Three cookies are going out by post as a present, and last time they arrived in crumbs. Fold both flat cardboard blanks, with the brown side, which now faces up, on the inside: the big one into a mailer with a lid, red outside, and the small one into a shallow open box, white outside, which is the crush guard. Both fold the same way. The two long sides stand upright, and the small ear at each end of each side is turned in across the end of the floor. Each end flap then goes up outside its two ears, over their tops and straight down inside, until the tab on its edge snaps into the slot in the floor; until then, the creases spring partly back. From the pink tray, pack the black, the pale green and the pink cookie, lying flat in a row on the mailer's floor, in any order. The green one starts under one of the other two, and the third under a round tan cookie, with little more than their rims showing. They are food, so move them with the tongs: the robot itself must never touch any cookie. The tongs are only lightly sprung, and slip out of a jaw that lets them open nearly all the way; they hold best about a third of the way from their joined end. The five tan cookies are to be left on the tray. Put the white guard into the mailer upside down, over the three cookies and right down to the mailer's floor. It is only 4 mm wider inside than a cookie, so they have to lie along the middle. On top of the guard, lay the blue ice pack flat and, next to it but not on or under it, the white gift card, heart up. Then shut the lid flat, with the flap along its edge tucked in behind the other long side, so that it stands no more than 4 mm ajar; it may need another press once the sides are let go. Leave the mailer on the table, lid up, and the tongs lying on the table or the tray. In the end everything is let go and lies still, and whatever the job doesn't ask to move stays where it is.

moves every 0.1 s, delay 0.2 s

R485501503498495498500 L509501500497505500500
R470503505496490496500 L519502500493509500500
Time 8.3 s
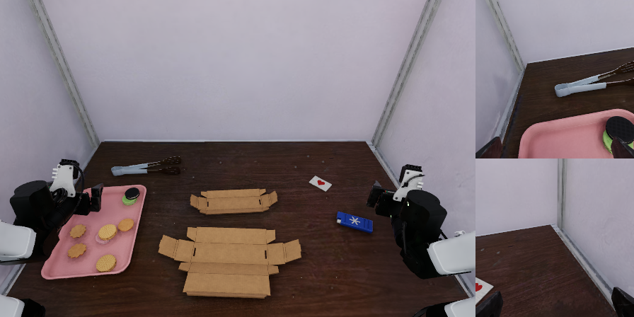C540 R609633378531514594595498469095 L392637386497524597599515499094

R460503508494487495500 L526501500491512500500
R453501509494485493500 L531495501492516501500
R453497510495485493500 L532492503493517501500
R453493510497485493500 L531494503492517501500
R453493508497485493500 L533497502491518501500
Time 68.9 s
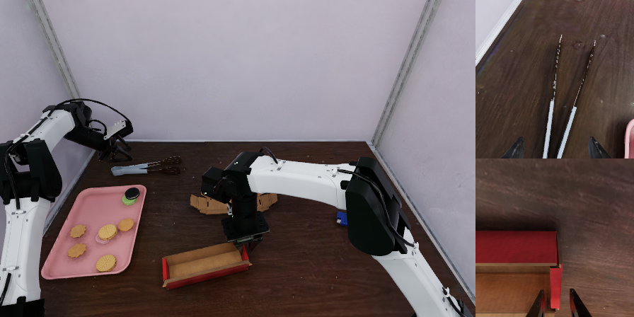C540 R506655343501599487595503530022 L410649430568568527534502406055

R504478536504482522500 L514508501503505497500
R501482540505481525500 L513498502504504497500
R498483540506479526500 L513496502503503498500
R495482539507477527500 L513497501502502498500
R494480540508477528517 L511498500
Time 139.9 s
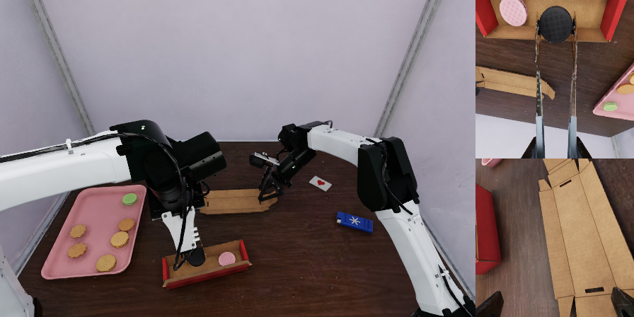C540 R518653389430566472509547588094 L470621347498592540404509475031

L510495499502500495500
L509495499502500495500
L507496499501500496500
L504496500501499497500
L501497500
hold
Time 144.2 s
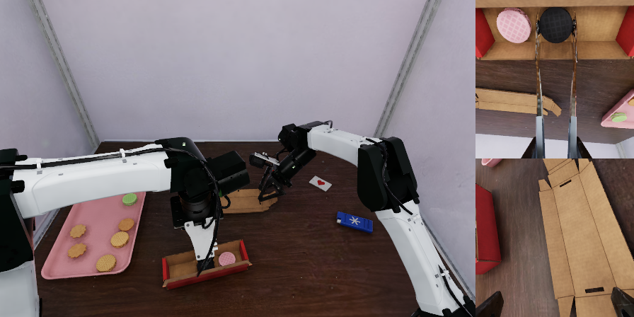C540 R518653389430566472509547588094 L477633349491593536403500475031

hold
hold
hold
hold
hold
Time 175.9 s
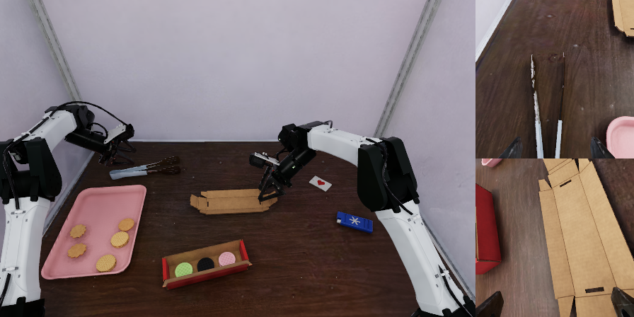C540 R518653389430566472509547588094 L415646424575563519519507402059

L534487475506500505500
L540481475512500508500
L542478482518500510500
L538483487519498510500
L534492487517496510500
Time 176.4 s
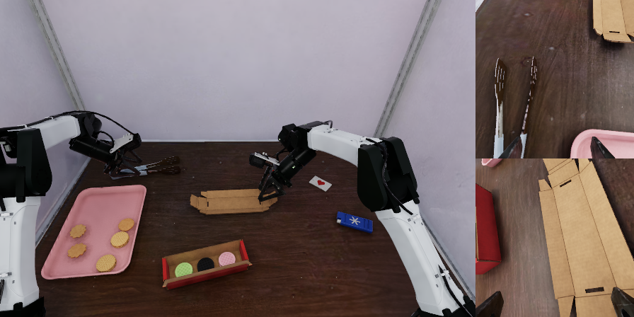C540 R518653389430566472509547588094 L424647412573566516517504402059

L532497486515495509491
L533496486515495509491
L533493486516495509494
L534491485516495509483
L534491484516495509484
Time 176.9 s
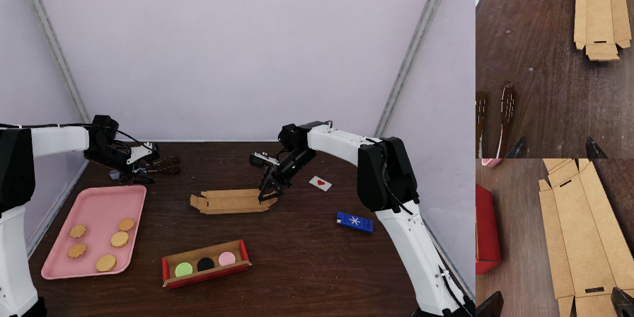C540 R518653388430566472509547588094 L438647402566571524515519403051

L532492484516494508489
L531493483515494508487
L531494483515493508487
L531493484515493507491
L532495484516493507500
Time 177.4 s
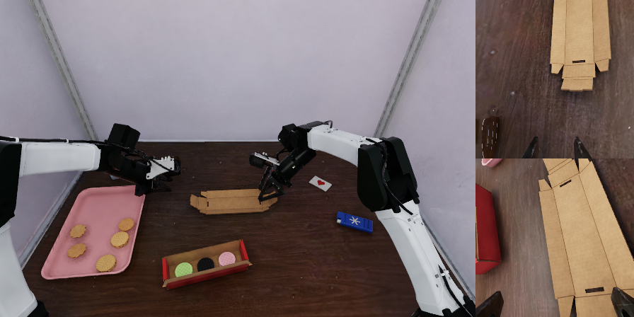C540 R518653388430566472509547588094 L452647391559574533510533406027

L532497485516493507500
L531498486516492507500
R501500500 L530504490516492506500
L529509495516491506500
R501499500 L526511499516491505500
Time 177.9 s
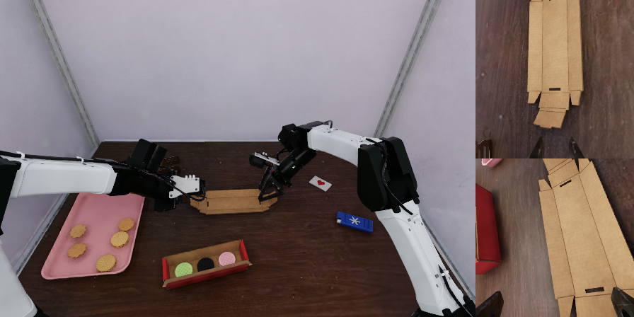C540 R518653388430566472509547588094 L467649380551576541504546411022

L517509504513491503500
L511515506510491503500
L508516507509492502500
L510516506509493502500
L511515503508495501500
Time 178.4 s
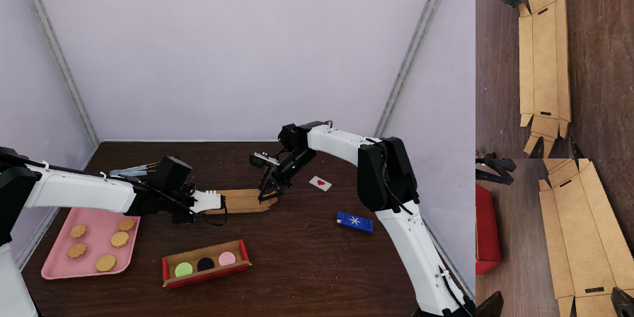C540 R518653388430566472509547588094 L477653377544573551502557418022

L509511502507495500500
L506507504507495499500
L505506503506495499500
L504507503506495500500
L505508502506495500500
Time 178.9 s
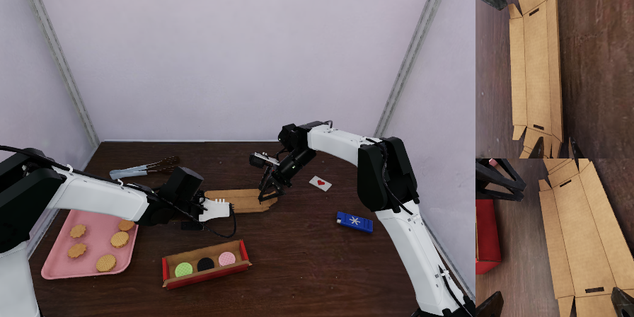C540 R518653388430566472509547588094 L481658377542572555501561420022

L506507502505496500500
L504504502505496499500
L502500503504496498500
L502497504505496497500
L502497504504496497500
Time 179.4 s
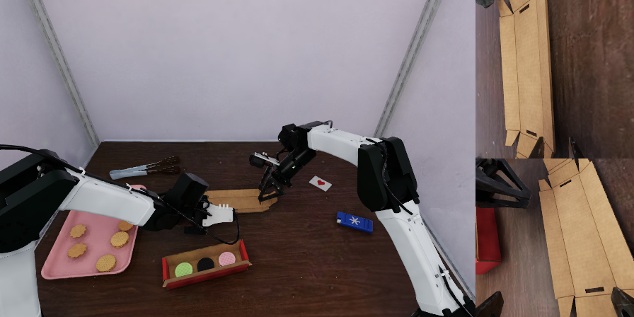C540 R518653388430566472509547588094 L482662376539572557499562421022

L501497504504496497500
L501498503504496497500
L501499502503496498500
L499501501502497499500
L499503499
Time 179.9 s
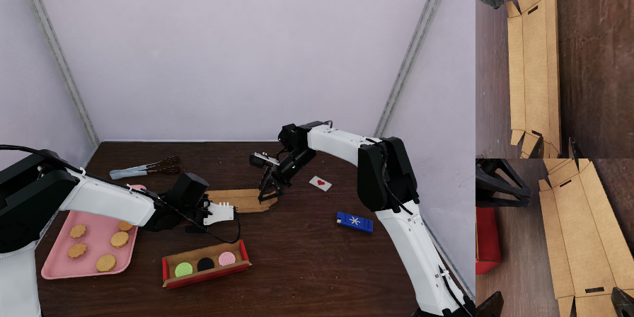C540 R518653388430566472509547588094 L483660377539570560502564423022

L498503499
L499502499
hold
hold
hold
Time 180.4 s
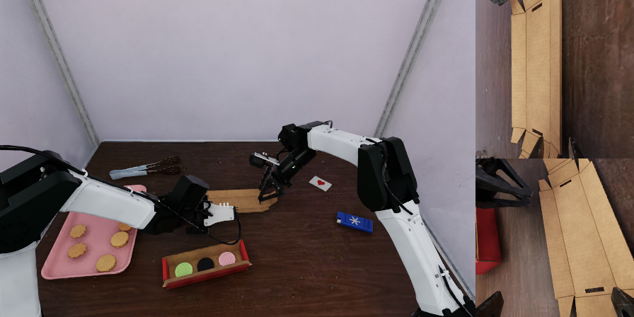C540 R518653388430566472509547588094 L483661378538569562505565424022

L500504503
L500507506
L500509508
L502506509
L502501512
L502497515503501498500
L501498516
L500499516
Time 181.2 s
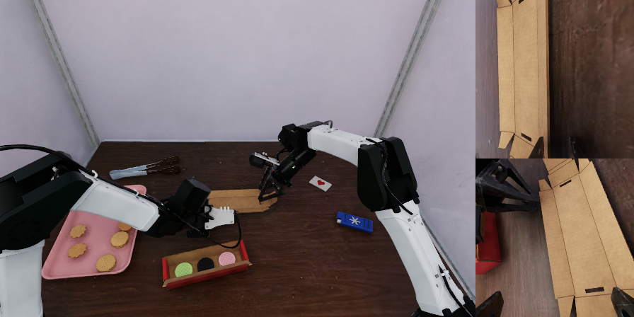C540 R518653388430566472509547588094 L482665378537570561504564424022

L500499513
L500499509
L501499506
L501499506
L501499506
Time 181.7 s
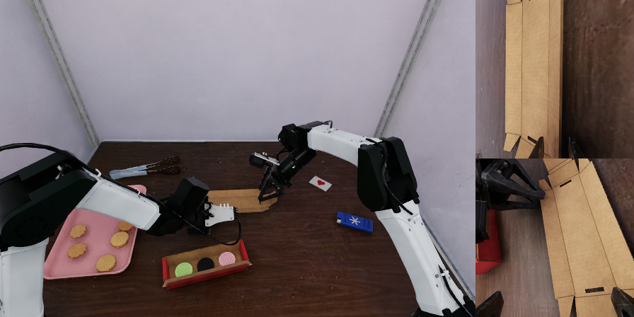C540 R518653388430566472509547588094 L482665381538568563506566425021

L501499506
L500499504
hold
hold
hold
hold
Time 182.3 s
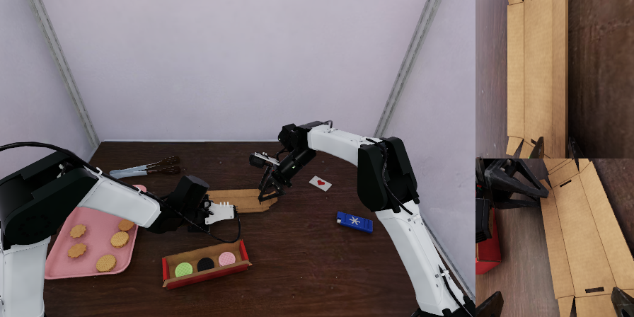C540 R518653388430566472509547588094 L483665382538568562505566425021

L500499498499500500489
L500499498499500500489
L501499498500500499482
L502497499501500499488
L502496498496500499494
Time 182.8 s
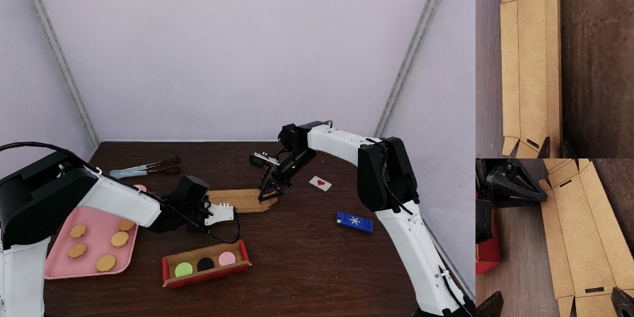C540 R518653388430566472509547588094 L482666382538569561503565424007

L499501494488501500500
L499498494483502499500
L498497493480502499500
L498498491478501499498
L498498488478501499498
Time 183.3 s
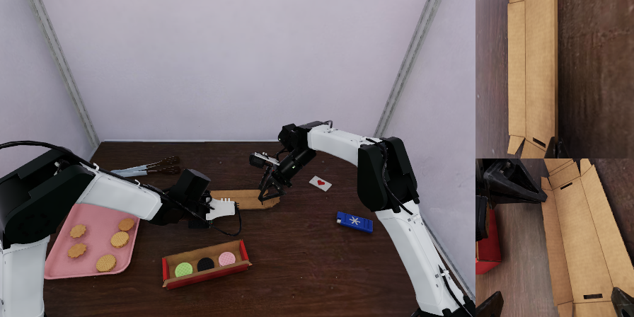C540 R518653388430566472509547588094 L483664383540573556503560420002

L499500485477503500498
L500503482476504500498
L501505481476505501498
L501508479475505501498
L500510477475506502498
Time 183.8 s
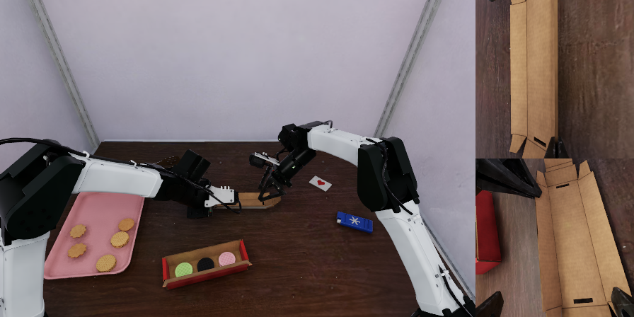C540 R518653388430566472509547588094 L484660382542582538500542409002

L499511475474507502498
R500503499498500500500 L499513475471507502498
R500507498496500500500 L499515476469507503498
R500510497494500501500 L498514478475505503498
R499512497493500501500 L496513478481504503498
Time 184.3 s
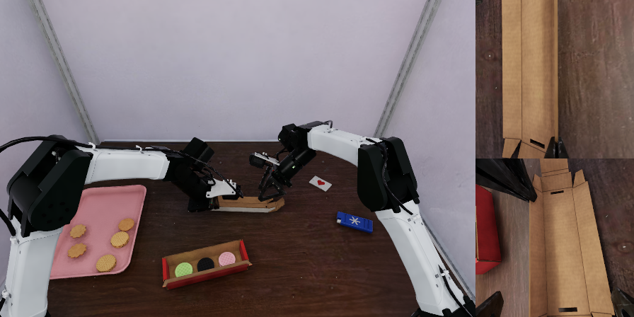C540 R518653388430566472509547588094 L486659381544589512494516402002

R498514497493500501500 L494511477487503502498
R498517498493500501500 L496508481491503502498
R498521498492500501500 L498507487493502501498
R498523498492500501500 L498507489494501501498
R498521498493500501500 L499506491495501501498
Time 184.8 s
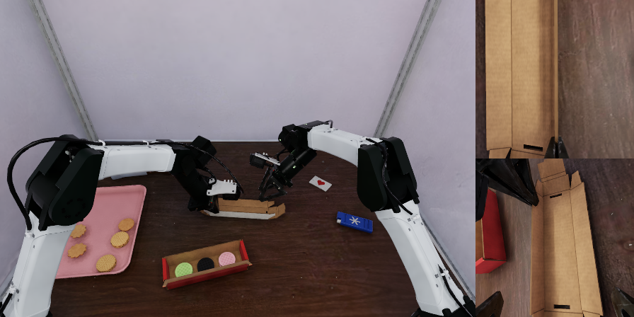C540 R518653387430565470509550586094 L485661378542591501492505400002

R499517499494500501500 L499505494497501501498
R499514500495500501500 L499503497
R499513501496500501500
R498514501496500501500
R498515500496500501500
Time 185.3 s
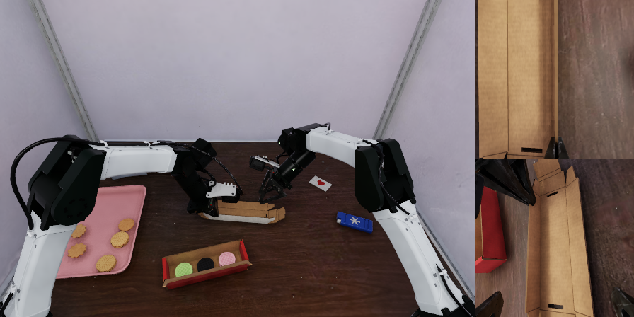C540 R518655387430564468508552585094 L485662375542591496490500400002

R499514500496500501500
R500509499
hold
R499496501
R499495501
